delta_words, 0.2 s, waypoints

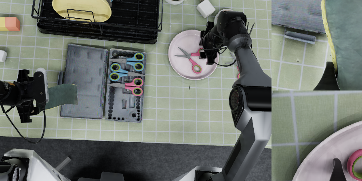R 317 847 278, 0 100 -2, -6 -2 -100, 46. L -213 767 91, 35 94 2, 11 -2 -99, 53. Camera 864, 9 98 15, 100 -9 0

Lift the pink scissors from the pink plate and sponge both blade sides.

R down 1 tipaway 0 close 44 L right 0 tipaway 0 close 40
